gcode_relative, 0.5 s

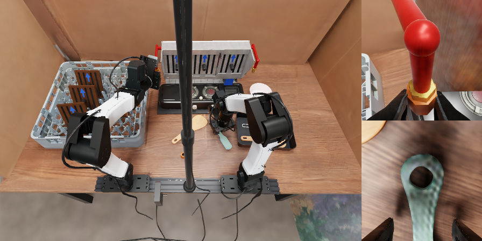R 261 -172 19, 1 0 -100, 42 -91 1, 48. L 440 131 240, 86 -31 -40, -34 -94 0, 22. Camera -196 12 880, 52 1 -86, 1 -100 -1

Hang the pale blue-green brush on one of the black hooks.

T1 G91 G1 X0.3 Y0.2 Z0.5 A0.4 B0.2 C0.0 S0.0
T2 G91 G1 X0.0 Y0.0 Z0.0 A0.0 B0.0 C0.0 S7.0
